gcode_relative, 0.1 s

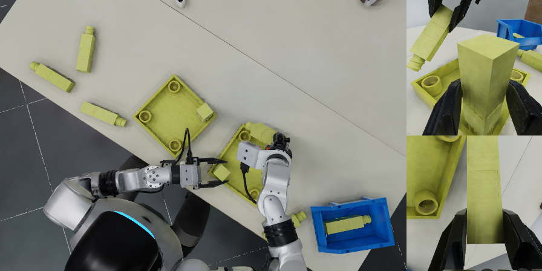R 355 -158 118, 50 10 -86, 78 37 50, 31. L 221 -90 82, 59 -80 -10, -80 -60 0, 42. Camera 228 -22 1043, 4 3 -100, 55 -83 0

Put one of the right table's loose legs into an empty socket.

T1 G91 G1 X-1.5 Y3.5 Z3.4 A-1.9 B-0.9 C3.7 S0.0
T2 G91 G1 X0.0 Y0.0 Z0.0 A0.0 B0.0 C0.0 S0.0
